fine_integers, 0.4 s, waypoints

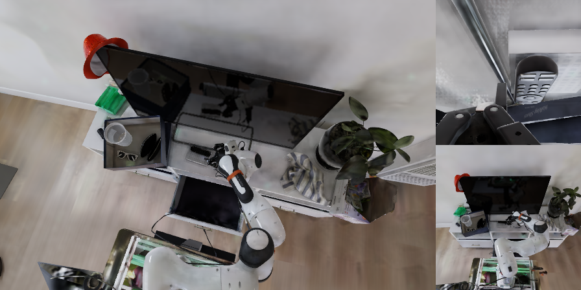R 580 33 54, 6 75 -66, -100 8 1, 60. Camera 253 -111 1329, 30 8 -95, 27 -96 0
58010,3344,5440,-16338,17748,7500,6013

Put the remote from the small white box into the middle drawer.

58485,3273,3981,-16585,17848,7357,5948
